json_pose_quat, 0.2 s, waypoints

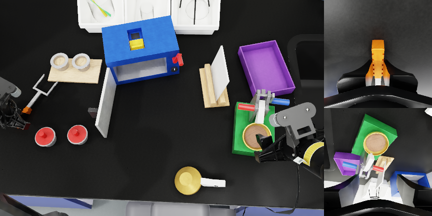R 233 -209 193, 58 22 -79, -36 93 0, 70. L 338 501 20, 35 -15 -93, 45 89 3, 16. Camera 0 3 845, 41 7 -91, 5 -100 -5
{"right": {"position": [0.233, -0.209, 0.193], "rotation": [0.321, -0.175, 0.929, 0.059], "gripper": 0.070}, "left": {"position": [0.338, 0.501, 0.020], "rotation": [0.191, 0.227, 0.954, -0.031], "gripper": 0.016}}

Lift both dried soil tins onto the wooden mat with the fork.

{"left": {"position": [0.336, 0.498, 0.019], "rotation": [0.185, 0.226, 0.956, -0.039], "gripper": 0.000}}
